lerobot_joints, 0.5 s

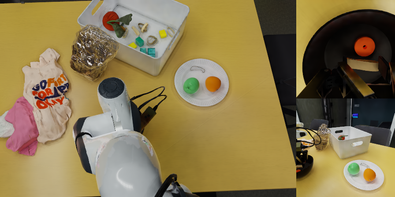R joints 8 -25 2 -170 4 146 -36, 310 52 45, -1 0 -100, -67 74 1, 55. Camera -2 -5 1014, 40 -5 -92, -14 -99 0
{"j1.pos": 7.6, "j2.pos": -24.6, "j3.pos": 2.5, "j4.pos": -170.4, "j5.pos": 3.7, "j6.pos": 146.4, "j7.pos": -35.9, "grip.pos": 62}

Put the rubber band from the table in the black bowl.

{"j1.pos": 7.0, "j2.pos": -20.1, "j3.pos": 3.5, "j4.pos": -169.5, "j5.pos": 3.4, "j6.pos": 150.2, "j7.pos": -33.5, "grip.pos": 17}
